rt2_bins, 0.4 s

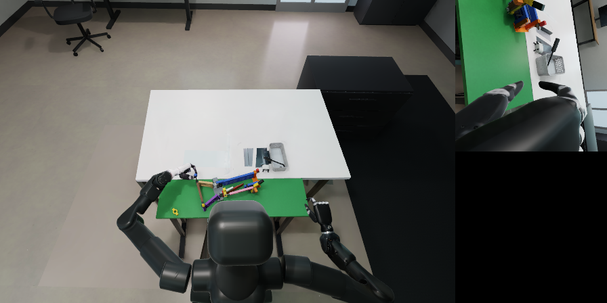R 314 -377 172, 76 39 -52, 61 -14 78, 21, tips 2 92 166, 2 133 185, -10 96 122, -27 101 119, -48 106 117. L 508 180 130, -20 -69 -69, 96 -28 0, 13, tips -4 107 162, -3 142 170, 7 110 114, 24 113 115, 42 111 114. Camera -88 40 1249, 56 -3 -83, -4 -100 1

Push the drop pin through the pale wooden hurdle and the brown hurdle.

0 128 128 128 128 128 128 184 128 128 128 128 128 128 128 128 128 128 128 128 128 128 128 128 129 125 130 128 131 255 128 128 128 128 128 128 128 128 128 128 128 128 128 128 128
